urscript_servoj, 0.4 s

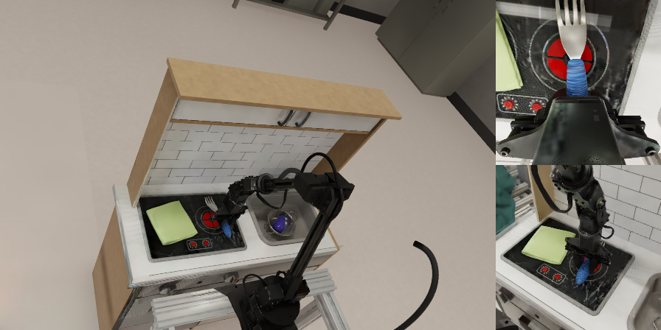R joints 0 17 38 -1 36 -7, 259 2 97, -2 0 -100, 12 -99 0, 23. Camera -204 498 916, 53 -52 -67, -32 -85 41
servoj([-0.0072, 0.3030, 0.6628, -0.0106, 0.6227, -0.1200])
rq_move(151)

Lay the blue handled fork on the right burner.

servoj([0.0168, 0.3786, 0.6519, 0.0004, 0.5460, -0.1077])
rq_move(255)
